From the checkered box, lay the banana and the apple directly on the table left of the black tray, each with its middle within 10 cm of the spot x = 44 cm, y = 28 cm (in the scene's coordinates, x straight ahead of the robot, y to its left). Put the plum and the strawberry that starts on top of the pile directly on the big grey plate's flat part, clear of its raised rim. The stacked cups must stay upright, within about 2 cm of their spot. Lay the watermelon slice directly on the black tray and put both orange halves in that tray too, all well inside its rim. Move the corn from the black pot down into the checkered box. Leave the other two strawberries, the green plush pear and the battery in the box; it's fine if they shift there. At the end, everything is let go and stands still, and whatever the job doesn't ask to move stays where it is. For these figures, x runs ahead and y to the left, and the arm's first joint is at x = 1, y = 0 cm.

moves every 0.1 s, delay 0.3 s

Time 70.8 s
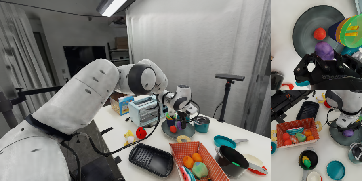C517 R583635426509598519519479596065e495518347

R504510508503501501490
R504510507504501500490
R504508507504501500490
R503506507504501501490
R502503507503501501490
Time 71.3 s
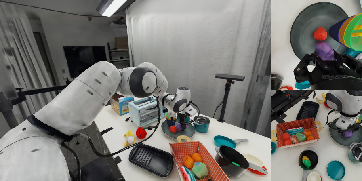C517 R583639426509598519520480596065e496521348

R502501508504501501490
R502500508504501501490
R502500507504501501490
R502501506503500501490
R501501504502499501517
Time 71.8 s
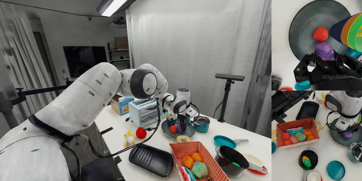C517 R583640427509598519520479596065e496522348

R501501503501499501517
R501501501501499500517
R500500500500499500511
hold
hold
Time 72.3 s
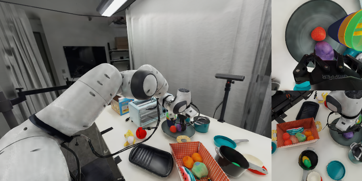C517 R584640428509597522522477595075e496523348

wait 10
R499485499
R500470499
R498455495498505503500
R496445491496511506500
R491446477494518508500
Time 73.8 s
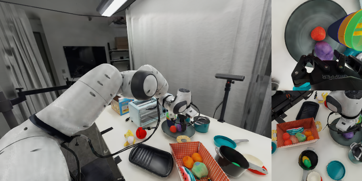C517 R584640429509597522521476595082e496522348

R488452466492522509500
R483466455492522508500
R479477448492521508500
R477484445492520507500
R475488444493519507500
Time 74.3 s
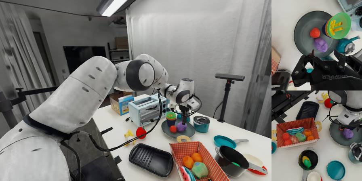C517 R585623425505598519535481591082e494513346

R474489444493519507500
R472489444494519507500
R476490458495514506500
R476490459496515506480
R476490457495516506480
